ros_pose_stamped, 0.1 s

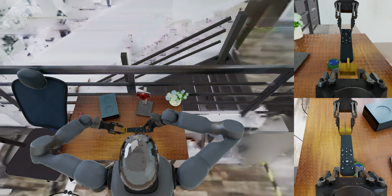R 365 4 137, 5 57 -82, 100 -9 0, 37. L 376 163 93, -8 -90 -43, -100 9 0, 44. Camera -94 -32 1268, 55 1 -84, -1 -100 -1
right_pose: {position: {x: 0.3649, y: 0.0044, z: 0.1372}, orientation: {x: -0.704, y: -0.643, z: -0.223, w: 0.202}}
right_gripper: {position: 0.0368}
left_pose: {position: {x: 0.3761, y: 0.1635, z: 0.0929}, orientation: {x: 0.570, y: -0.625, z: 0.359, w: 0.394}}
left_gripper: {position: 0.0444}

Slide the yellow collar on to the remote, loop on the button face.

right_pose: {position: {x: 0.3650, y: 0.0045, z: 0.1375}, orientation: {x: -0.704, y: -0.643, z: -0.223, w: 0.202}}
right_gripper: {position: 0.0000}
left_pose: {position: {x: 0.3767, y: 0.1567, z: 0.0941}, orientation: {x: 0.568, y: -0.628, z: 0.360, w: 0.392}}
left_gripper: {position: 0.0000}
